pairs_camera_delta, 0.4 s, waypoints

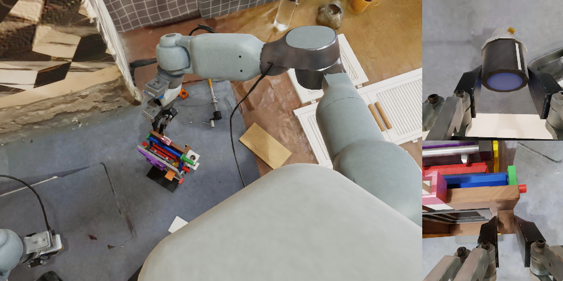R -173 -30 1043, -26 66 70, -85 -51 16, 18. L -515 344 1016, -10 31 95, 32 91 -26, 42. Camera 1202, 0 -29 -96

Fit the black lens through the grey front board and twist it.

R: position x=+0 y=+2 z=+0 rotation rx=-0.2 ry=+0.1 rz=+0.0 grip=-12 | L: position x=+35 y=-30 z=+5 rotation rx=+2.7 ry=+6.0 rz=-8.0 grip=-13
